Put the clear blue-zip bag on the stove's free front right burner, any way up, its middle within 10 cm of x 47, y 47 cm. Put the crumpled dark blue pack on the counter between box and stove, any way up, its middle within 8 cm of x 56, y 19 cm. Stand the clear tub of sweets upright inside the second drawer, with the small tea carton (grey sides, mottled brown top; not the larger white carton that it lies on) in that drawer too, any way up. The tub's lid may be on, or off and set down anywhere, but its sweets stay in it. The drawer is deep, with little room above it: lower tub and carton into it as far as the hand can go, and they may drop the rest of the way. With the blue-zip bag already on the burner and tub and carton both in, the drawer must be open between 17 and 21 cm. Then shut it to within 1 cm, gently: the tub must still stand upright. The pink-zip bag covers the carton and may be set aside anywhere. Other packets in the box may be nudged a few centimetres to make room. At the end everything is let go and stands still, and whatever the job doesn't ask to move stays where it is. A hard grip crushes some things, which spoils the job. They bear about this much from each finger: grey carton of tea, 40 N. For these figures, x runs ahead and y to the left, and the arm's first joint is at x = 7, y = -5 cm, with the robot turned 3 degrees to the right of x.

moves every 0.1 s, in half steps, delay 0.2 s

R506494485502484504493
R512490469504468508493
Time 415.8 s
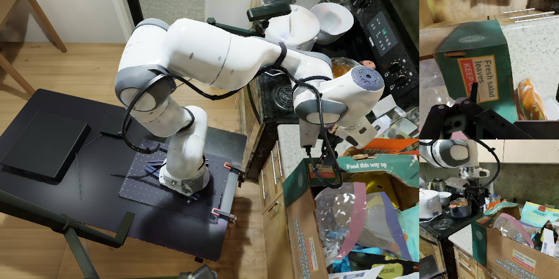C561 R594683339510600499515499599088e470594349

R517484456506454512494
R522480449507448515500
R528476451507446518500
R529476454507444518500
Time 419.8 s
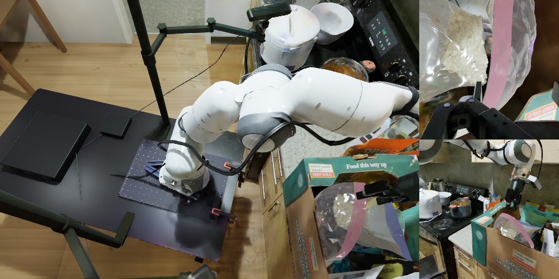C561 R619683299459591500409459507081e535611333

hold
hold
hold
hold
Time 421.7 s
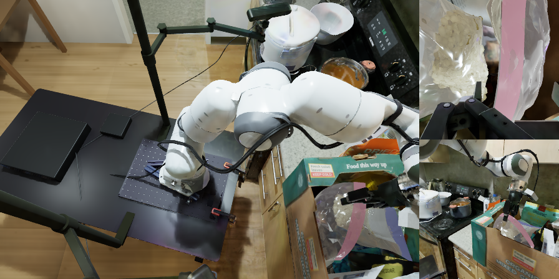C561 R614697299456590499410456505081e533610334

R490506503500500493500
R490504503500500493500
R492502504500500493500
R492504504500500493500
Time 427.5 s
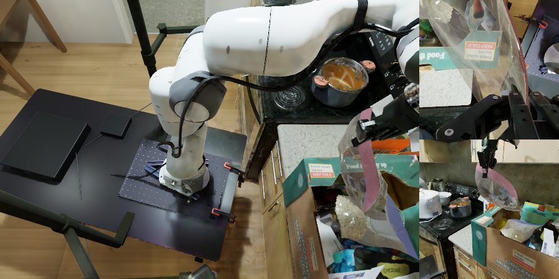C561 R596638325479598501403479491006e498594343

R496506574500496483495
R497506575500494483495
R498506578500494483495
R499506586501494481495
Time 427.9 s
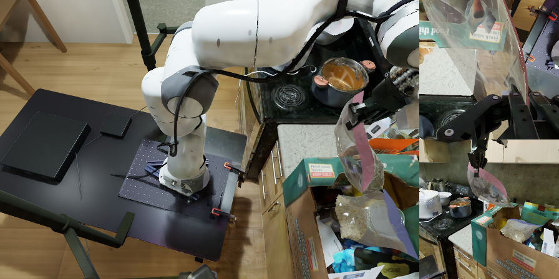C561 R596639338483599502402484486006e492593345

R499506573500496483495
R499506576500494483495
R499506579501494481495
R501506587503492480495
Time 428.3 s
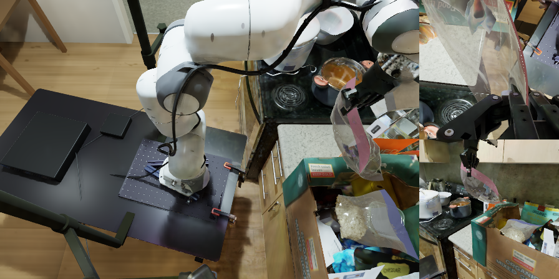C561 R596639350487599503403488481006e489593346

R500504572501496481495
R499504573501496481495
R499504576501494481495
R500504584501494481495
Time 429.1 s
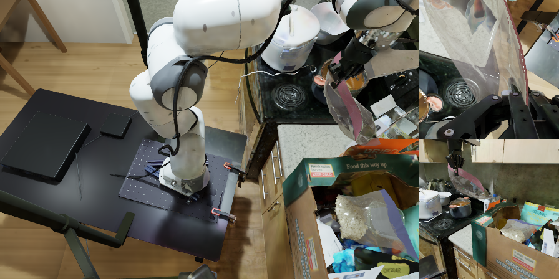C561 R596640375496600505404498471006e484593349

R502502538501498486495
R501500533502500487495
R503500527502500487495
R503500522501502488495
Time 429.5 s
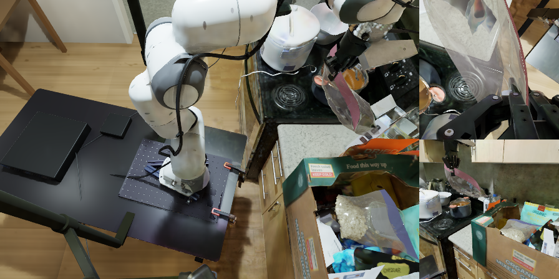C561 R596640382499600505405501468006e483593349

R503500520501502488495
R503500520501502488495
R503500520501500488495
R503502517501502488495
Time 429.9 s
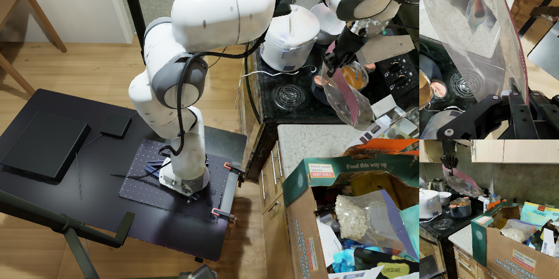C561 R596640385500600506406502467006e483593349

R503500512501502488495
R504500505500504490495
R503500502500504490495
R503500500500504490495
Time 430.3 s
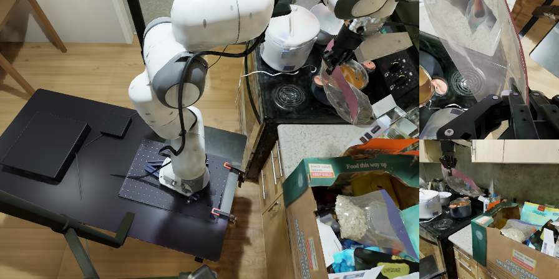C561 R596640388501600506406503466006e482593350

R503500500500502490495
R500500500499502492495
R497500498499502494495
R498500496
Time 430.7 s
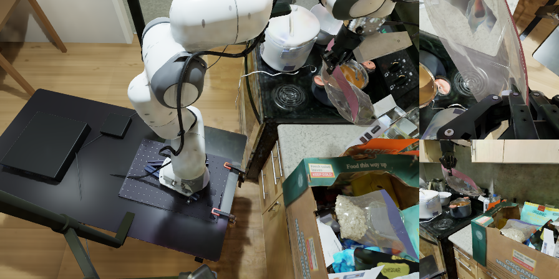C561 R596640388503600507406505467006e482593350

R502500494
R505500494
R505500496
R505500496
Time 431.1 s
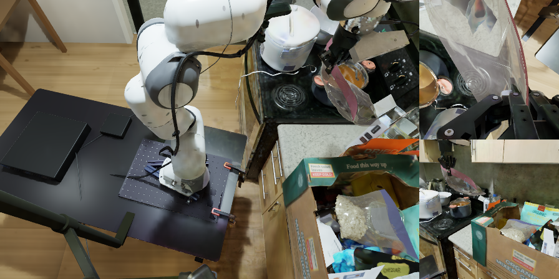C561 R595640388506600507406508468006e479593349

R508526513500494497495
R510552530500488493495
R514576542501484488495
R507564535499484492495
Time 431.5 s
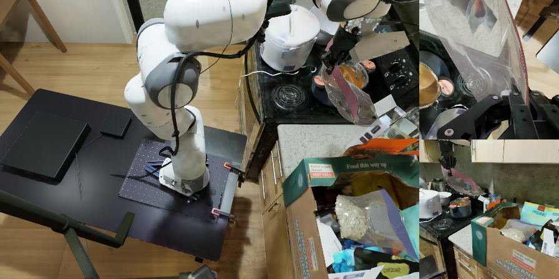C561 R596641389507600507406509468006e479593349

R504568532500482490495
R504568532500480490495
R506574536501478486495
R500558527500482490495
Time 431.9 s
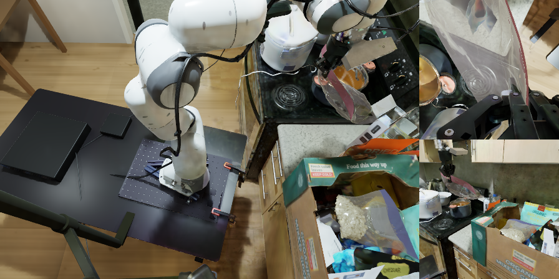C561 R599652395511599508408513462006e479593349

R498564526500484490495
R501568523501484488495
R505580524502482487495
R501564518501484491495
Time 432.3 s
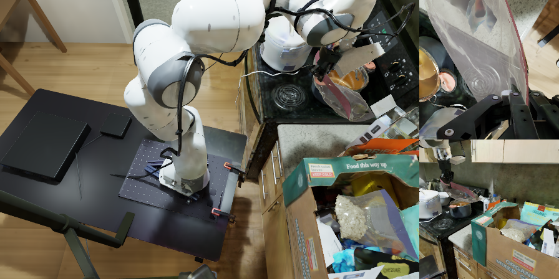C561 R600662400516598510412518456006e478593349

R501568513502488494495
R506572509501492496495
R510584510502492497495
R509570509501494498495
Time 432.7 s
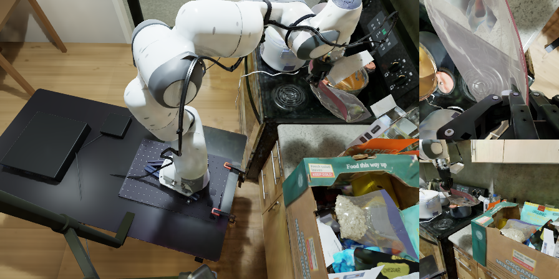C561 R601672403520597511415522451006e478593349

R511576505503494500495
R513580502501494498495
R516590502501494498495
R512572501
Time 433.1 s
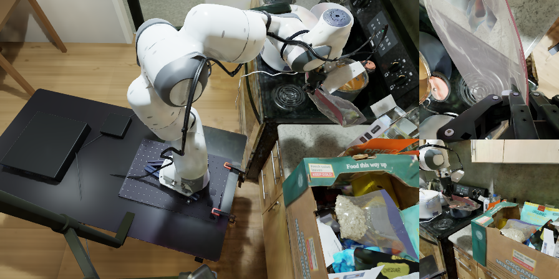C561 R602684403522597512417524451006e481593350

R512576501501494498495
R514578501501494498495
R516588499502494497495
R513570499
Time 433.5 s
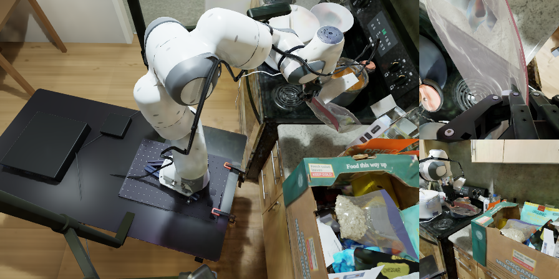C561 R603696403522597513417526450006e486593351

R514576498
R517580497501494498495
R518590496500494497495
R516572495
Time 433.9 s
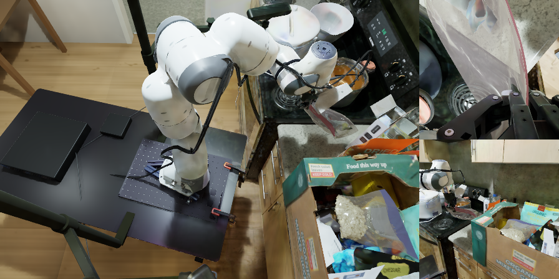C561 R604707403523596514418527450006e493594352

R516578495
R520580493501496498495
R521582491
R517564490
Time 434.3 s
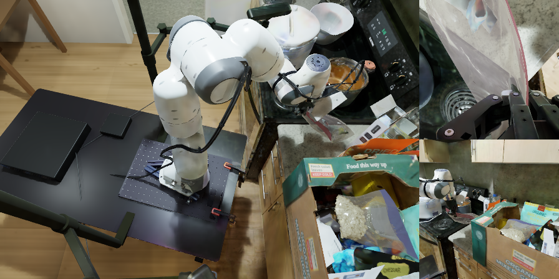C561 R606719403524596514419528448006e501595353

R517558490
R519550491
R519544491
R519534491
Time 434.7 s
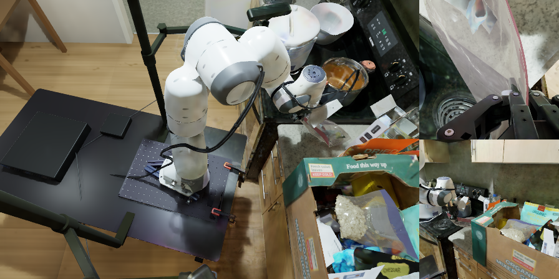C561 R607729403525596515420529448006e509597355

R518530493
R518526493
R518524496
R518524496
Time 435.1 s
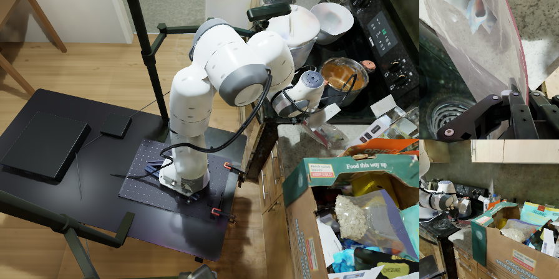C561 R607734402525596515420529447006e513599355

R520522497
R520522497
R520522497
R518516499
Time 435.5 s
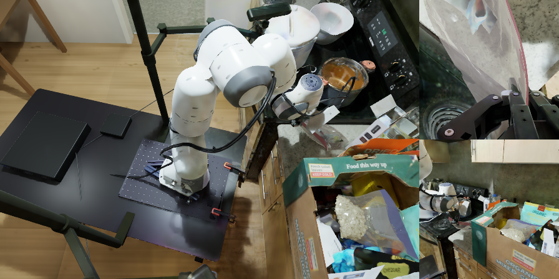C561 R608737402525596515421529447006e516600355

R517512500
R516506499
R514504501
R514502501
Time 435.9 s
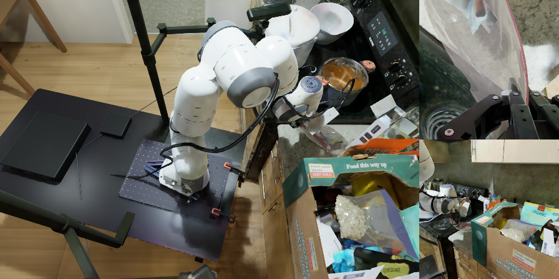C561 R608739402525596515420529447006e518600355

R514502501
R513502499
R508504499
R504504498
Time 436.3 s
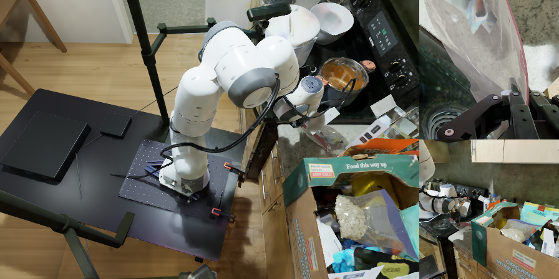C561 R609739402525596515420529447006e518601356

R501502496
hold
R497498498
R497498500
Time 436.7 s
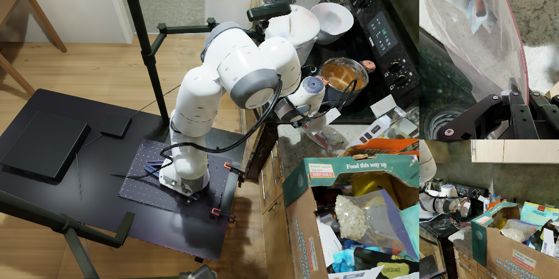C561 R610739402525596515420529448006e520601356

R497498500
R497498500
R497498500
R497498500
R497498500
R497498500
R497498498
R497498498
R497498498
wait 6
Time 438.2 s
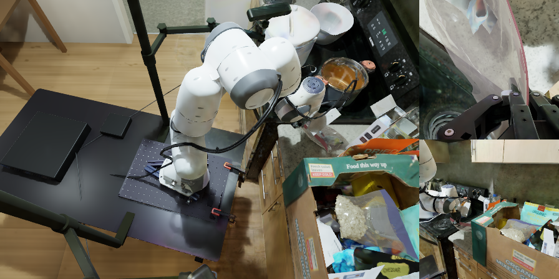C561 R610739402525596515420529448005e520601355

hold
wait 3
R498500499500500500540
R498500499500500500540
R498502499500500500540
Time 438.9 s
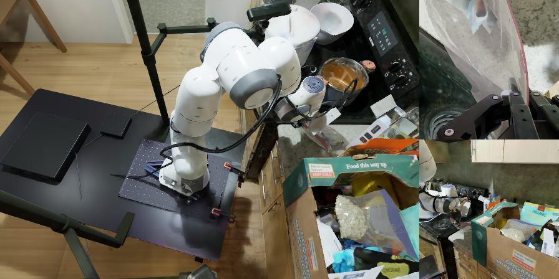C561 R610739402525596515420529448006e519601355

R497504500500500500540
R496508499500500500540
R496508499499500502540
R497508500500500500540
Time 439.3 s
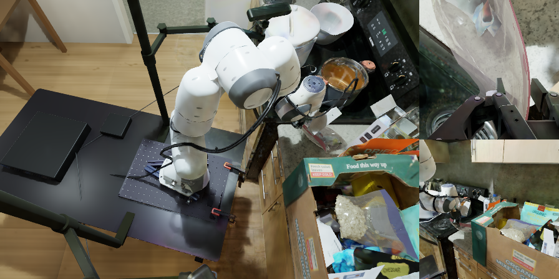C561 R610738402525596515420529448040e519601355

R499506502500500500534
R502504501500500500525
R502502501500500500515
R503502502500500500506
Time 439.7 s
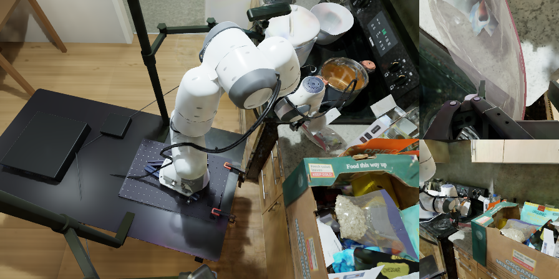C561 R610739402525596515420529448077e519601355

R503502502
R503502502
R503502502
R503502502
R503502502
R503502502
R504502501
R504500501
R504500501
R494462495
R483424490
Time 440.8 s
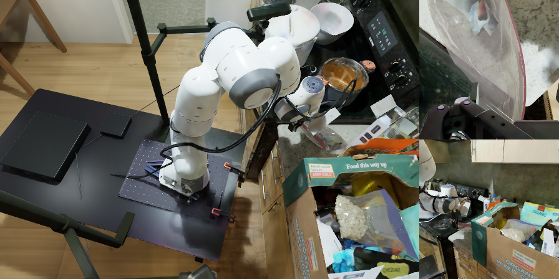C561 R610739402525596515420529447088e519601355

R475384487500504500500
R466354482500508500500
R466334482497514500500
R466328482497520500500
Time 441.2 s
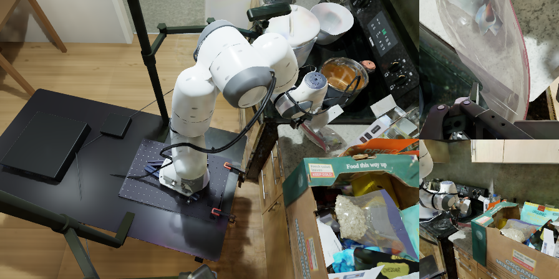C561 R610731402526595515419530450088e513599355

R469328482499526502500
R472330484500530503500
R476340462500532503500
R480350443500536503500
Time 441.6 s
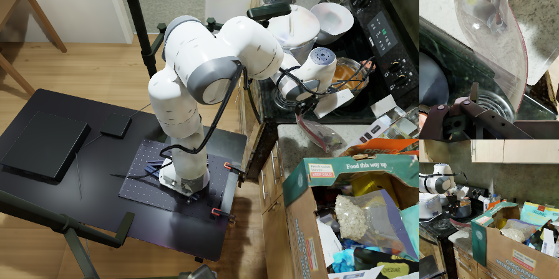C561 R609707401528595512415530457088e495594352

R483390421500530503500
R486426408502522501500
R488454402502518501500
R485478425502512504500
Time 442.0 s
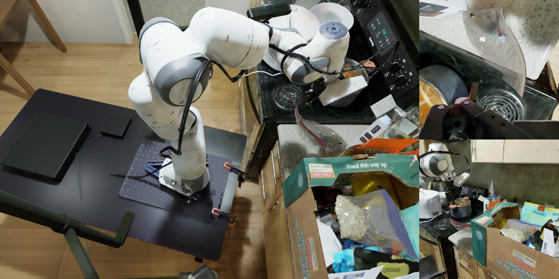C561 R609685393531595507410531471088e481593350

R483490425502508504500
R482498423500504503500
R482500410502504501500
R481502424
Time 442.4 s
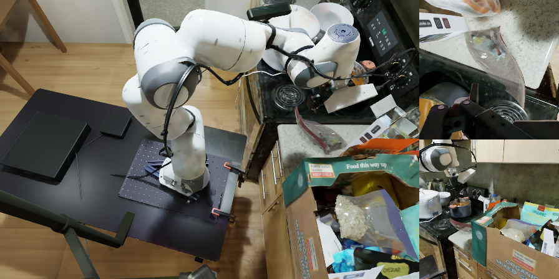C561 R610680383532595505408532479088e477593349

R481500421502502501500
R482498420500502500500
R483498411501502498500
R481498427
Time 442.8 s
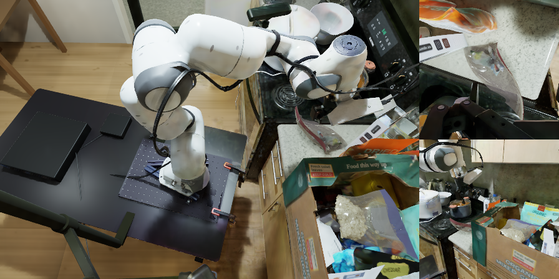C561 R611680369532595504407532483088e475593348

R484500424501502498500
R485500422501502498500
R488498412501504498500
R487500429
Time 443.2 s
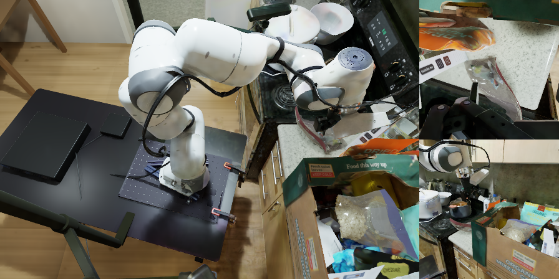C561 R611680358532595503406532487088e474594347

R487498426501502498500
R488498425500502497500
R491498414501502496500
R492496430
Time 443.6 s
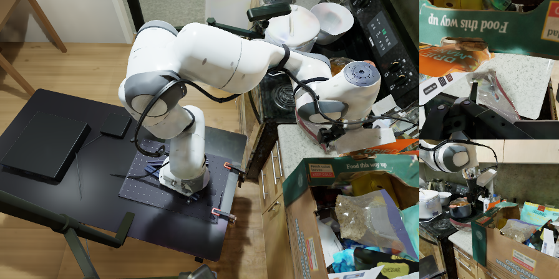C561 R612680345533594502406533491088e474594346

R494496426501500496500
R497494423501502496500
R501494414501502496500
R502494430
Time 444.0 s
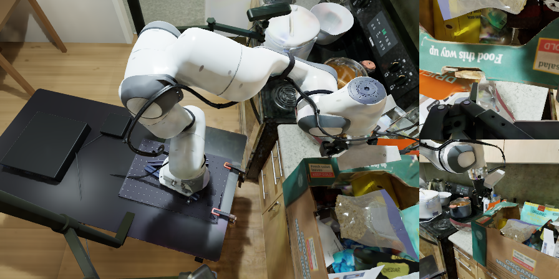C561 R611680333533594501406533495088e474594345

R507494426499502494500
R509496423501502496500
R512496412501502496500
R511498427
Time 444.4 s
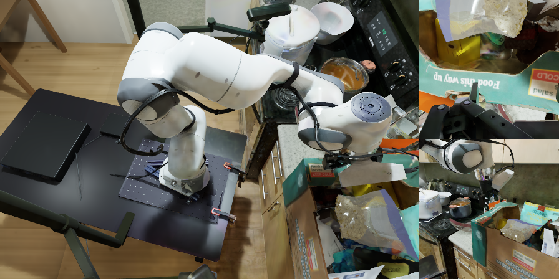C561 R611679321535594500406535499088e474594344

R514502426500502497500
R517506426501502496500
R520510415501504496500
R518508431
